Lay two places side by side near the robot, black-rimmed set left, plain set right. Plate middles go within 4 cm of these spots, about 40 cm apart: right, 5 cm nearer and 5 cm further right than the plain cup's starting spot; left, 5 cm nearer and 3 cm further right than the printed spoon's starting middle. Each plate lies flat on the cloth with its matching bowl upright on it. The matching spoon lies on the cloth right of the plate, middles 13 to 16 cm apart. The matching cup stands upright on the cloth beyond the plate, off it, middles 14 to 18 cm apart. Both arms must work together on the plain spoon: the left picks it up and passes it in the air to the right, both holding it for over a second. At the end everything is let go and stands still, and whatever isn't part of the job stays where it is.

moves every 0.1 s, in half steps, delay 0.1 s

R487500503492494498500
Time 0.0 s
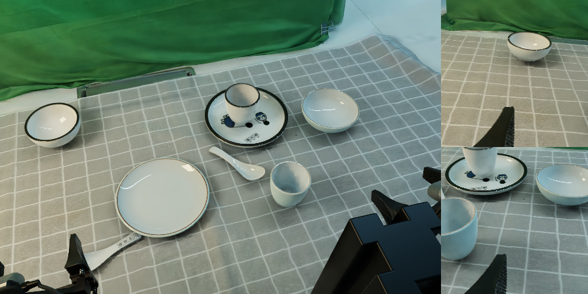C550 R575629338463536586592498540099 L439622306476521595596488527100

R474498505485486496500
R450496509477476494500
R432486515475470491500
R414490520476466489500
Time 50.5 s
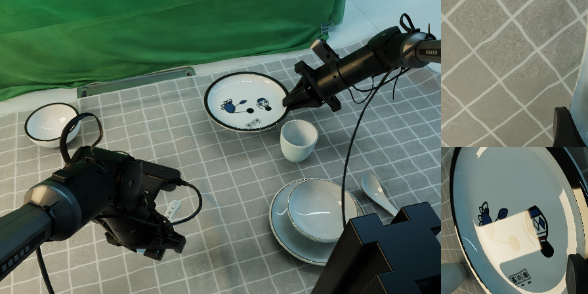C550 R538646400428569507568573493009 L476643316506600507595497468036

L599522500505428505490
L604528499507432504490
L587542501508450502490
L568554502506466500490
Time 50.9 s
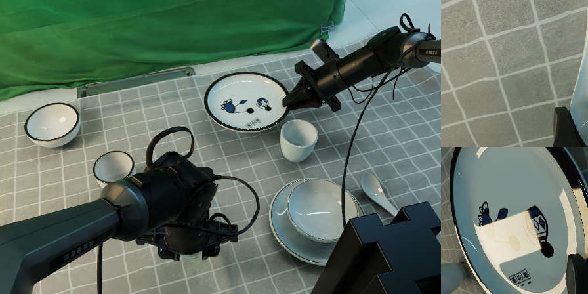C550 R538646400428569507568573493009 L490646316499600510600501503036

L543560503504482499490
L528562503502492499490
L514554502
L504550499
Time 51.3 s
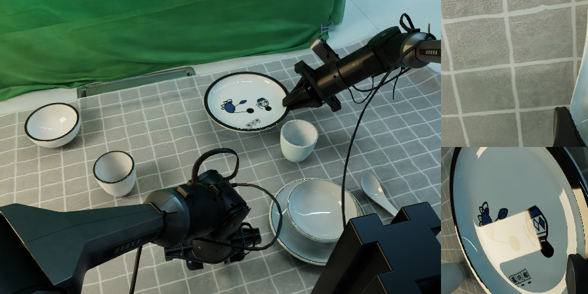C550 R538646400428569507568573493009 L499654316497599513598500519036

L499536496
L499524496
L498518493
L498516493
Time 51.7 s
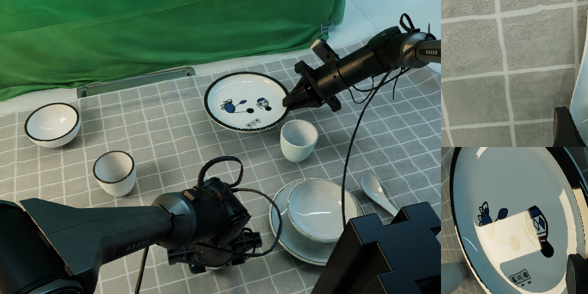C550 R538646400428569507568573493009 L500657317498599513598500519036

L498516493
L496516493
L498512493
L499506496
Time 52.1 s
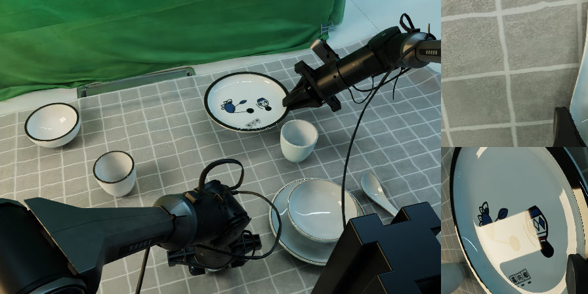C550 R538646400428569507568573493009 L499659316497599513598500519036

L499504498
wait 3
L501502498500500500520
L501502498500500500520
L500500500500500500516
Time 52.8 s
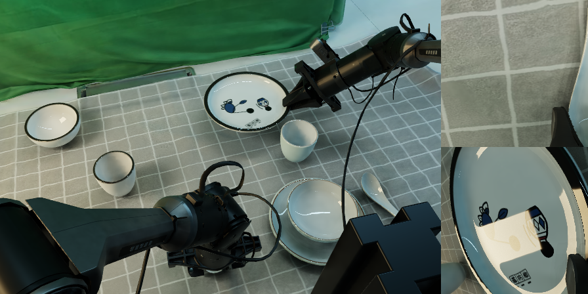C550 R538646400428569507568573493009 L499660316497599513598501518046

L501496502
L502470501
L503444497
L493412502502502499500
L485390508502504499500
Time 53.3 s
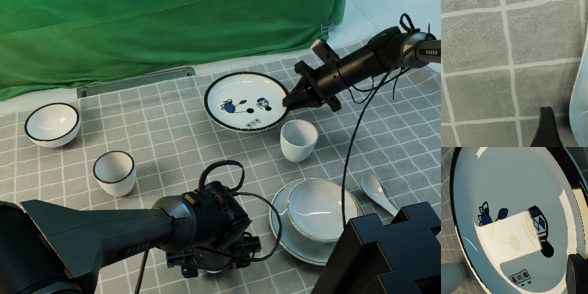C550 R538646400428569507568573493009 L499656315496599513598501518054

L447400535503516503500
L413418563504526507500
L386438583503540511478
L378448593503550513478
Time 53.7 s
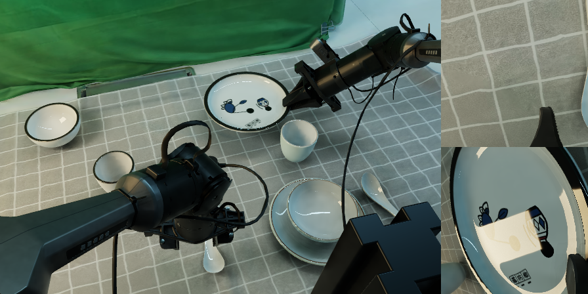C550 R538646400428569507568573493009 L489643322495599514600504507048

R484480483500496500491 L375454597500562515490
R470460465500492500491 L375460597498570514500
R443436435500482500491 L373470596494578513500
R423424409500472500491 L373478596492582512500
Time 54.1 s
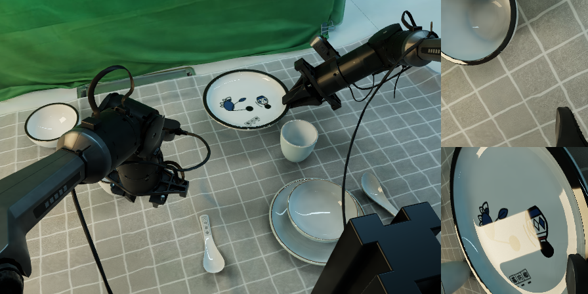C550 R536642399427568508568573494009 L468637338492598516596513473033

R408428388498464499491 L373482596493584511500
R406438379498460499491 L375484597494586509500
R405454375498460499491 L375490595497584510500
R405466375498458499491 L375494595499582510500
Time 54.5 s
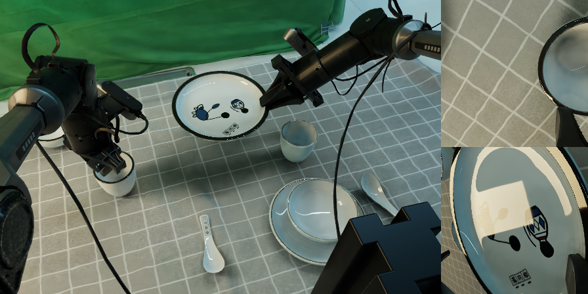C550 R523631385426568497567574505009 L449635353492598516576516437033

R405478375499460498491 L376500593502572509500
R405486375499460498491 L376506593504564509500
R405496377499460498491 L397508576504548507500
R404502379500460500491 L420508559503534505500
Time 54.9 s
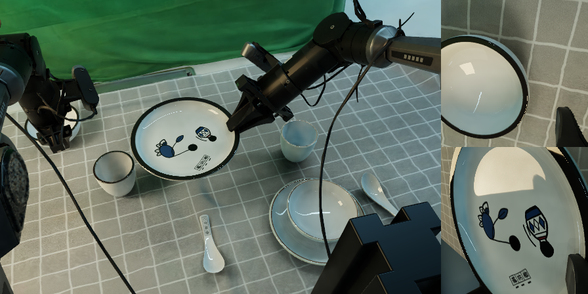C550 R505626363429567478564574522009 L425638371493598519538520410033

R403516383500462500491 L456500532501518502500
R405534385499464498491 L482492514502508501500
R412554398501468498491 L495488503
R417564409500472500491 L498486501
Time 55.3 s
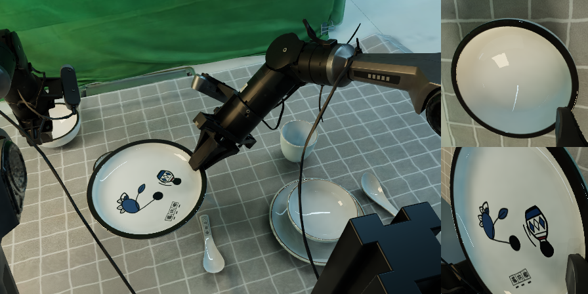C550 R489629343437567462557574535009 L417640377493598520527521406033

R437570435502478501491 L498488501
R453570458502486501491 L498488501
R470572480503492503491 L498488501
R480574490 L500490500
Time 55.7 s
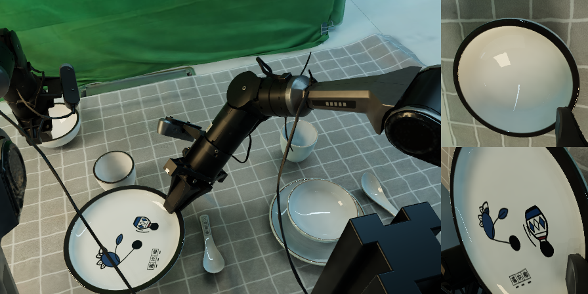C550 R481639332442568454553574542009 L417640377493598520527521406033

R489574495 L500494500
R493572496 L500496500
R495560495 L500496500
R497548495 L500496500
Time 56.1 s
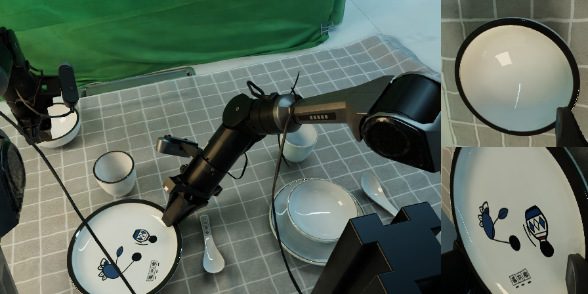C550 R479652332442567455552574543009 L417639377494598520527521406033

R498530493
R498518491
R500510492
R500508492
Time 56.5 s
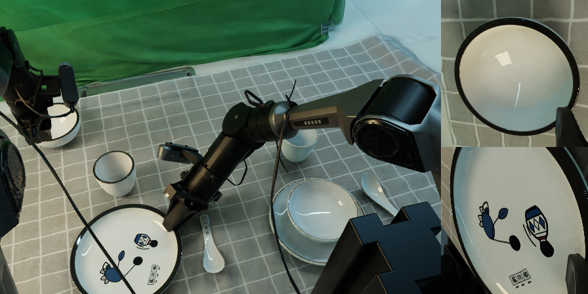C550 R478656332441567455552574543009 L417639377494598520527521406033

R500508492
R500508492
R500506492
R500504494
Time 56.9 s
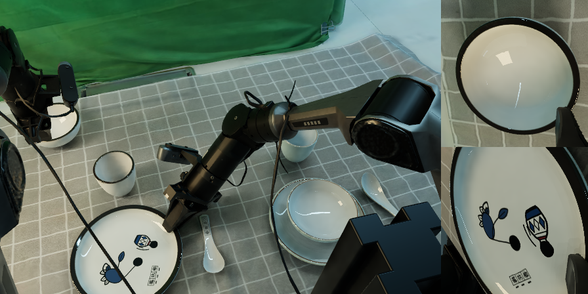C550 R478656332441567455552574543009 L417639377494598521527522406033

R501502496
hold
hold
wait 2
R500500500500500500517 L498526506
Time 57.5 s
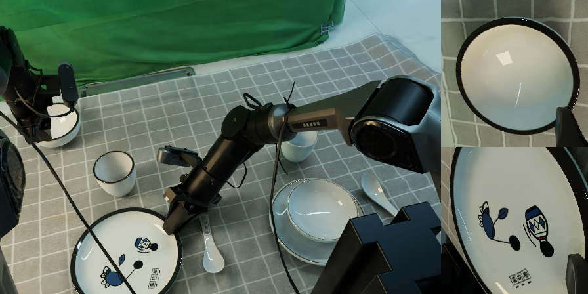C550 R478657331442567455552574543009 L417639377494598521527522406033

R500500500500500500517 L497550510
R500500500500500500512 L497570510496500499500
L497586512
R519482513 L498582508
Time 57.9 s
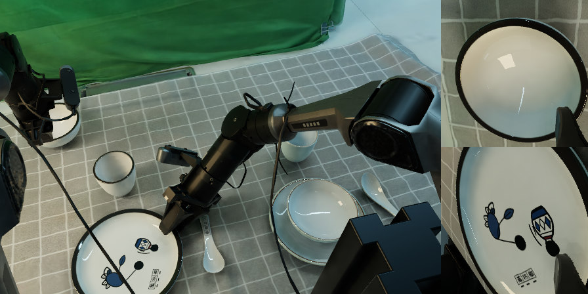C550 R478657331441567455552574543025 L416643378494598521527522406033

R536462526 L500570506
R563444536501500496500 L501548502
R586436544500504492500 L502532501
R616436537502514484500 L502524499
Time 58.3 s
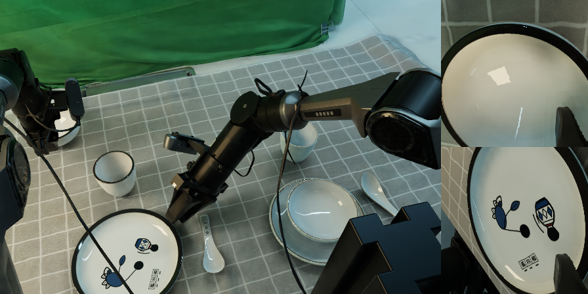C550 R481651334441567455550574544025 L416650379494598520527521406033

R640438527506522477500 L503524497
R660444522511534468540 L503524497
R668448520512544464540 L503524497
R674458524515558460540 L503520497496500499467
